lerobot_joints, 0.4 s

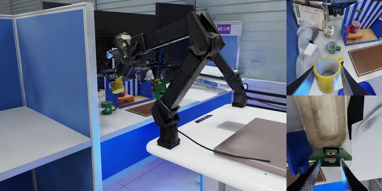R joints 14 126 122 -77 3 28, 449 -198 115, 11 -3 -99, -25 -97 0, 43. L joints -2 54 40 -24 10 10, 306 261 175, 74 -21 -64, -28 -96 0, 52. Camera -442 910 365, 65 -71 -25, -74 -68 0
{"right_j1.pos": 14.0, "right_j2.pos": 126.3, "right_j3.pos": 122.0, "right_j4.pos": -77.1, "right_j5.pos": 2.7, "right_j6.pos": 28.4, "right_grip.pos": 50, "left_j1.pos": -2.1, "left_j2.pos": 54.5, "left_j3.pos": 40.5, "left_j4.pos": -24.1, "left_j5.pos": 10.3, "left_j6.pos": 9.6, "left_grip.pos": 59}

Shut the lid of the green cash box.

{"right_j1.pos": 13.9, "right_j2.pos": 126.2, "right_j3.pos": 120.4, "right_j4.pos": -75.5, "right_j5.pos": 2.7, "right_j6.pos": 28.3, "right_grip.pos": 50, "left_j1.pos": -2.1, "left_j2.pos": 54.5, "left_j3.pos": 40.5, "left_j4.pos": -24.1, "left_j5.pos": 10.3, "left_j6.pos": 9.6, "left_grip.pos": 44}
